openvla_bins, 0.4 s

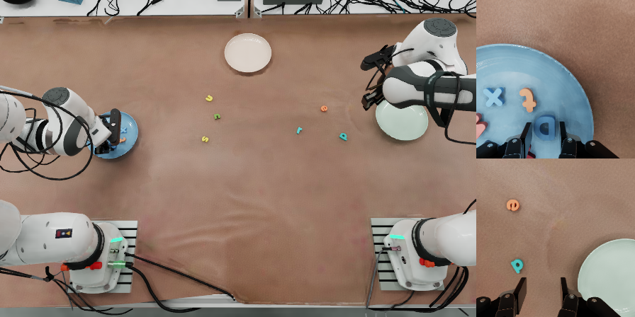R 459 -186 976, 0 31 95, 91 -40 13, 44. L -484 -54 1077, 0 32 95, 6 95 -31, 36. Camera 1027, -1 -32 -95

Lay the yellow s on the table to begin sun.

128 128 128 128 128 128 126 129 123 113 128 129 129 104
